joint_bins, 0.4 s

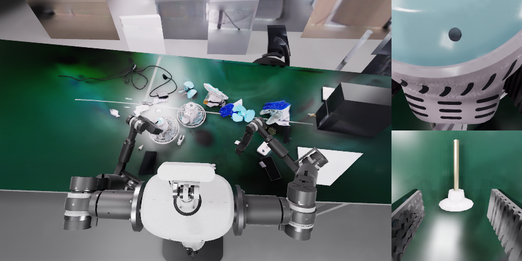R joints -50 59 42 -91 49 98 -15, 477 -314 26, 0 1 -100, 83 -56 0, 52. L joints -107 -95 115 -113 -10 102 9, 571 253 138, 38 -31 -87, -64 -77 -1, 77. Camera -164 -32 1336, 52 2 -86, 4 -100 0

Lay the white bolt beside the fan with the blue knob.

127 128 128 130 127 126 127 166 128 128 128 128 128 128 128 118
